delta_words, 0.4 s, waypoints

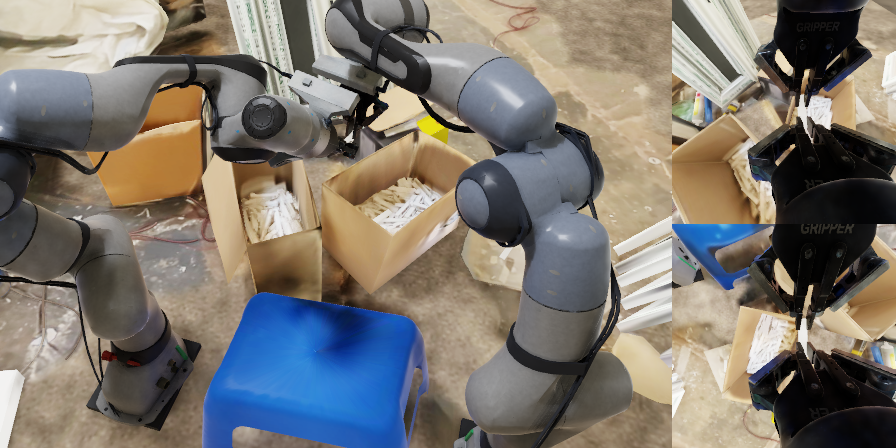R 34 807 921, -12 97 -19, -86 0 52, 14. L 10 811 880, 36 72 60, 85 0 -52, 14. Camera 1184, 0 77 64, 100 0 0

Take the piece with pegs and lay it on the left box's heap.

R left 3 up 1 near 1 ccw 1 open 13 L left 4 ccw 1 close 14
